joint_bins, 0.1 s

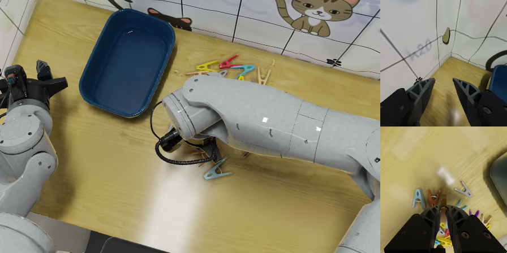R joints -3 -71 -15 -105 6 38 70, 315 21 69, 1 0 -100, 69 73 0, 11. L joints 125 -56 -102 -138 -65 29 61, 347 397 119, 69 46 -56, 55 -83 0, 37. Camera 103 -20 1035, 23 7 -97, 28 -96 0

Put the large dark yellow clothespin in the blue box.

131 122 132 134 130 128 132 0 128 128 128 128 128 128 128 123
